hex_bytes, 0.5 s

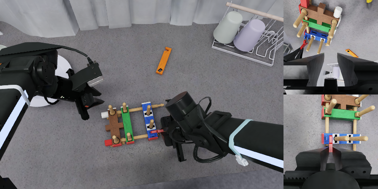R 67 651 147, -37 91 18, -18 -26 95, 7. L -122 586 229, 61 78 11, -40 19 90, 28. Camera 756, 1 92 38, 100 -1 0

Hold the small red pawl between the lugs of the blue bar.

7D57E386A80F7C37F3FFF800800800800800800AD1
